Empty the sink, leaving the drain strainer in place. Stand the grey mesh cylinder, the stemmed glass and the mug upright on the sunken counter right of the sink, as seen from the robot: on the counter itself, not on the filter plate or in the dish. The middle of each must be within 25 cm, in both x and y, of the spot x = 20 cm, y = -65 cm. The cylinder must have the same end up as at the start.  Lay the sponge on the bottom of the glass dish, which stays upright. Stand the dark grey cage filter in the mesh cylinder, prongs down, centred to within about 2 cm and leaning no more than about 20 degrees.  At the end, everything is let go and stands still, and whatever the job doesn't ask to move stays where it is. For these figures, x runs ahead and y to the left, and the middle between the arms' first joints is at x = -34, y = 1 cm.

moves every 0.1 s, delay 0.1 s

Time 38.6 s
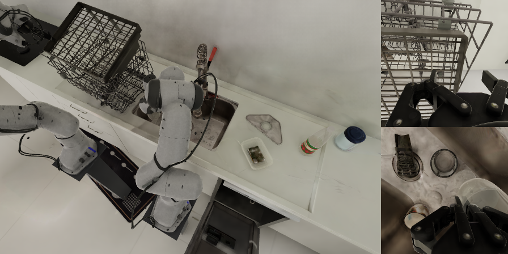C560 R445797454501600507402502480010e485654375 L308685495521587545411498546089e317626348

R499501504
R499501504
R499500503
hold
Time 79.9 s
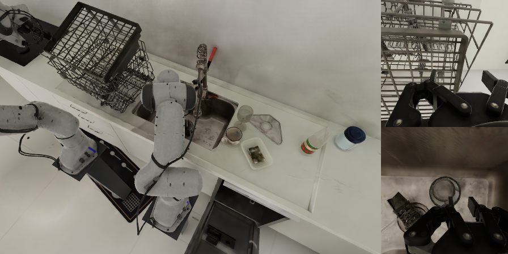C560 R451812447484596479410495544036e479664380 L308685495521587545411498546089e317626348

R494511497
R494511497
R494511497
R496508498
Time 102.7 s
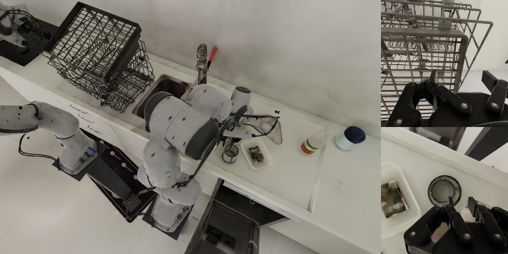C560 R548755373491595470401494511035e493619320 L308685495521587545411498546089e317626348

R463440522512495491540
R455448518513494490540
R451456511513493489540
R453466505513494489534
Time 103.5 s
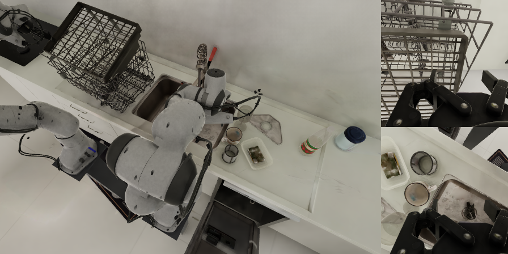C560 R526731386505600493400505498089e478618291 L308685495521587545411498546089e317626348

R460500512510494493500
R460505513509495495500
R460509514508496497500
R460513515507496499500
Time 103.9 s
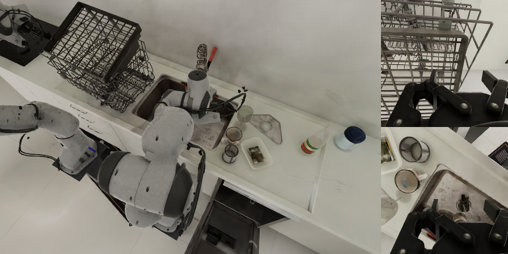C560 R513730391510600502401510491089e476620283 L308685495521587545411498546089e317626348

R460516516506496500500
R461519516505496501500
R462522517504497501500
R463525518503497502500
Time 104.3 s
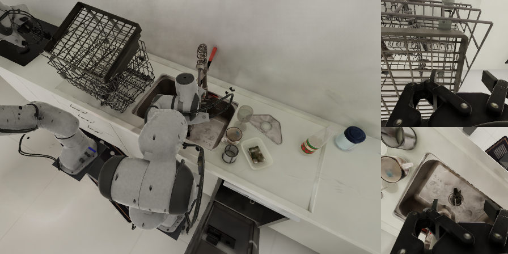C560 R501734395508599509401509486089e477620283 L308685495521587545411498546089e317626348

R463527519502497503500
R464529519501497503500
R465531520501497503500
R466532521500497503500
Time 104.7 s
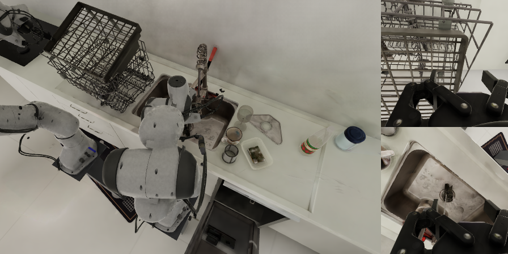C560 R489740400504599511402506482089e479618290 L308685495521587545411498546089e317626348

R466533522500497503500
R468533524499498502500
R469534526499498501500
R470535529
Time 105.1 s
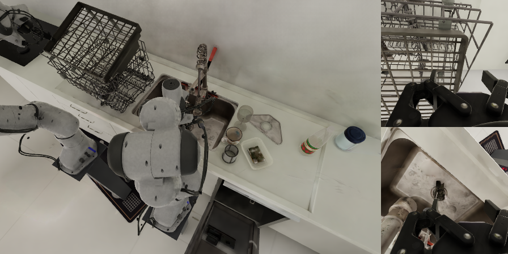C560 R479748405500599511402502478089e480617302 L308685495521587545411498546089e317626348

R471537530498498500500
R474539531497499499500
R476541533497499497500
R481542534496500495500
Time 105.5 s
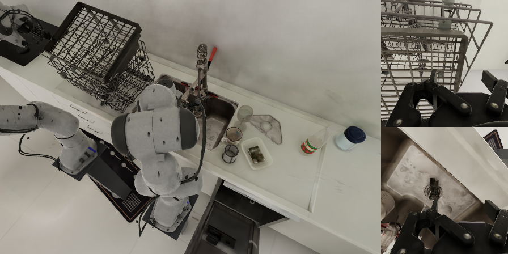C560 R472756410499600510403502477089e479617315 L308685495521587545411498546089e317626348

R484544535496500494500
R488544536496500492500
R491545538495500491500
R496545538495501489500
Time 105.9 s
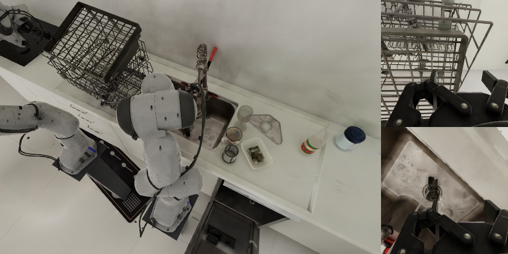C560 R467768419505600505403506476089e477622335 L308685495521587545411498546089e317626348

R502545537493502488500
R508544536492503486500
R511543536492503484500
R513543536493503484500
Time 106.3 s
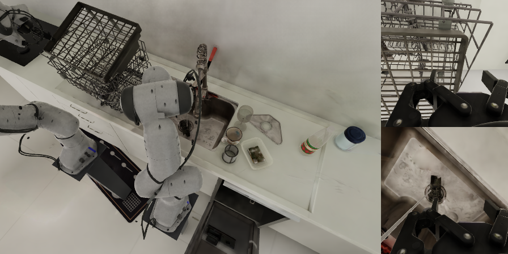C560 R466778426514599499404513477089e475629349 L308685495521587545411498546089e317626348

R514543536493503484500
R515544535493503484500
R517544535494503485500
R517544534494502486500
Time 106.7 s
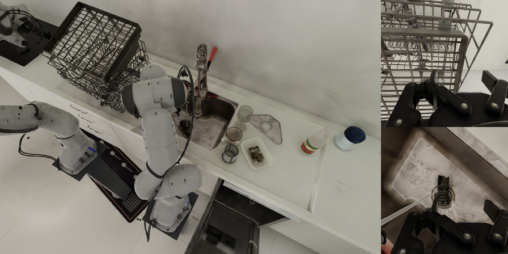C560 R470791436528595490406526479089e469642364 L308685495521587545411498546089e317626348

R518545532495502487500
R519545530496502489500
R520546528497502490500
R521547524498501494500
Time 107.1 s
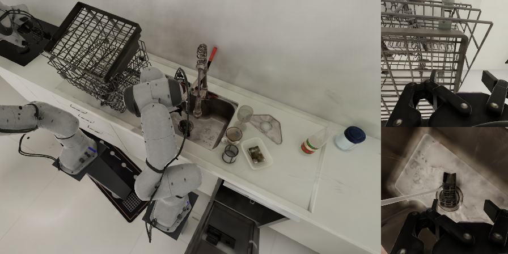C560 R474802443537592484408533480089e466655374 L308685495521587545411498546089e317626348

R522547520500500498500
R521545515501500501500
R519541513502499504500
R517535511502499505500
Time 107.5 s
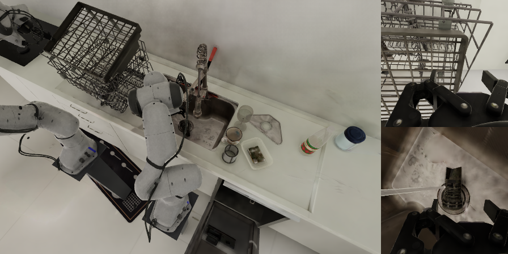C560 R479815447538591483408535481089e466666380 L308685495521587545411498546089e317626348

R511524509502498504500
R507520507501498503500
R503518506501498503500
R501518505501498503500
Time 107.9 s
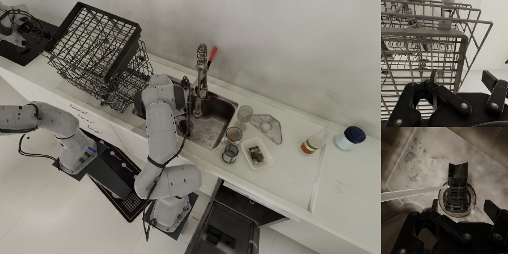C560 R484821448536592484407533481089e469671383 L308685495521587545411498546089e317626348

R502518504501499503500
R502517503501499503500
R502516503501499503500
R502516503501499503500
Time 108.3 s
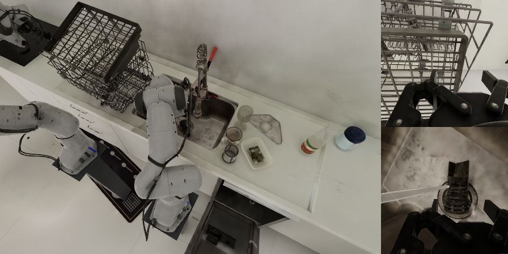C560 R485825449535592484407532481089e469674384 L308685495521587545411498546089e317626348

R502515503501498503500
R501512503501498503500
R500510503
R499507503
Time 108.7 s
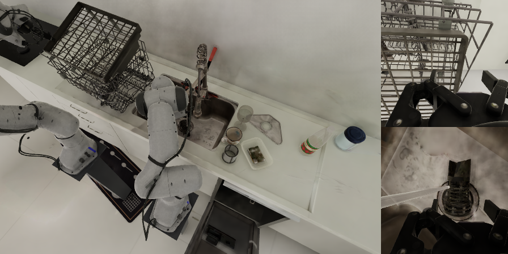C560 R486827449534593485407531481089e470676384 L308685495521587545411498546089e317626348

R498506502
R498505502
R498506502
R499505501
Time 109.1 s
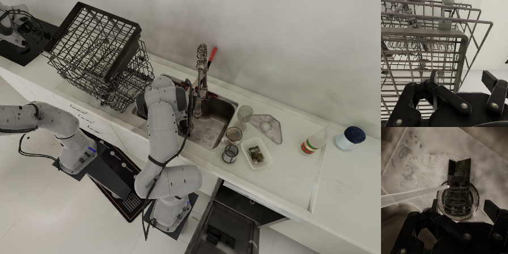C560 R485828449534593485407531481089e470676384 L308685495521587545411498546089e317626348

R500504501
R501502501
hold
hold
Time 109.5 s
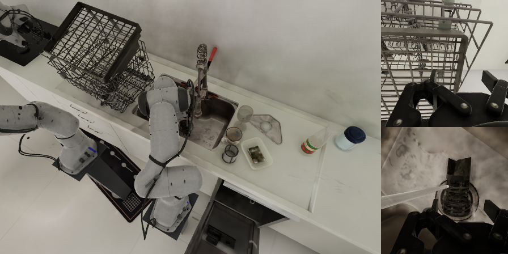C560 R485829449532593485406529480089e472677385 L308685495521587545411498546089e317626348

hold
hold
hold
hold
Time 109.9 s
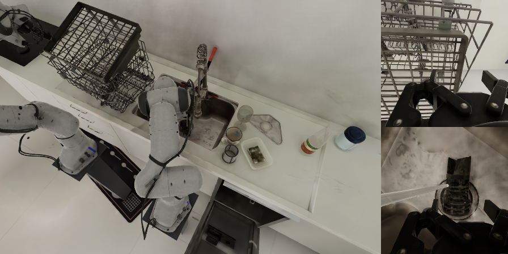C560 R485829450532594486406529480089e472678385 L308685495521587545411498546089e317626348

R503508499501500500500
R506516500502500500500
R506517500
R508519502
R509518504
R508517506502501500500
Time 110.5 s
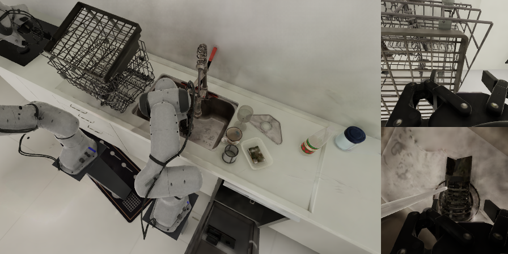C560 R486834449532594486406529480089e473680386 L308685495521587545411498546089e317626348

R507513506
R507511506
R506510505
R506510505
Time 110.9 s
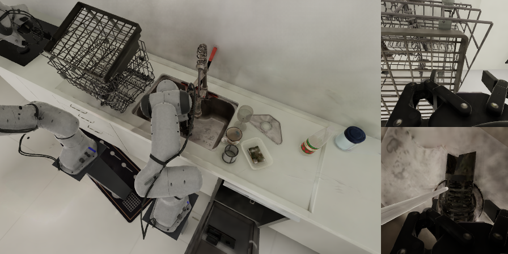C560 R487838450531594487406528481089e473684386 L308685495521587545411498546089e317626348

R506510505
R506511505
R505508505
R504505504
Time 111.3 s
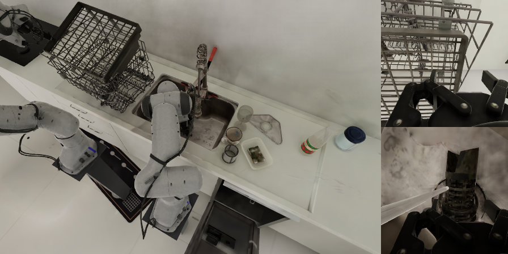C560 R488840450531594487406528481089e474686387 L308685495521587545411498546089e317626348

R504503504
R504501503
R504501502
R504501502
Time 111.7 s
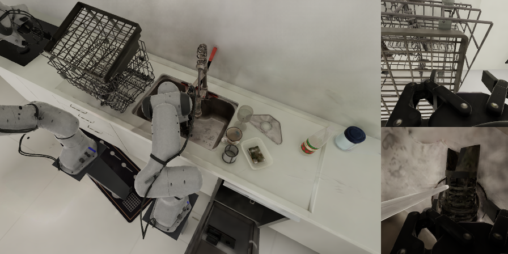C560 R488841451531594487406528481089e474688387 L308685495521587545411498546089e317626348

R503501501
R502501501
hold
hold
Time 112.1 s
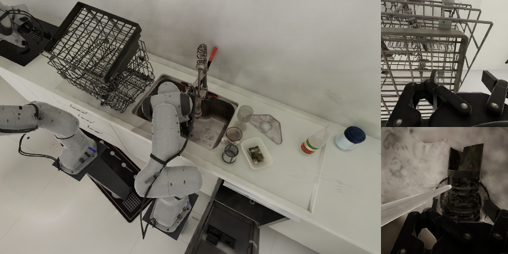C560 R489841451531594488406529481089e474688387 L308685495521587545411498546089e317626348

hold
hold
R499499500500500499460
R499499500500500499460
R499499500500500499460
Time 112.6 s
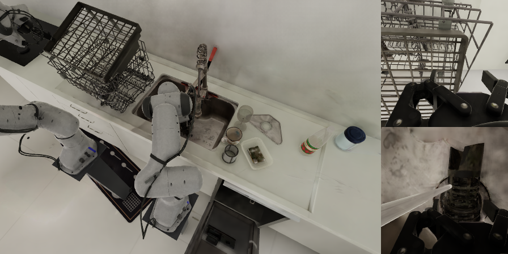C560 R489841452531594488406529481082e474688387 L308685495521587545411498546089e317626348

R501501497500500499460
R501501497500501500460
R501501497500501500460
R500501497500501500460
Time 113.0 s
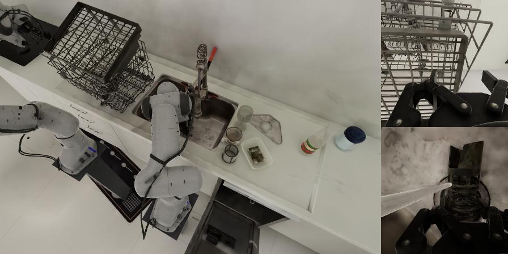C560 R489841452532594488406529480066e473688387 L308685495521587545411498546089e317626348

R500501497500501500460
R500501497
R499501497
R499501498
R499501498
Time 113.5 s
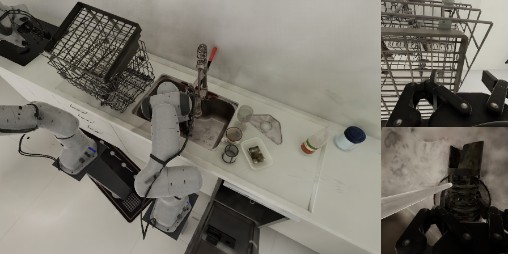C560 R489841452532594488406529481066e473688387 L308685495521587545411498546089e317626348

R499482498501501498490
R499463498503502495490
R496438498507504489490
R493417500510505484490
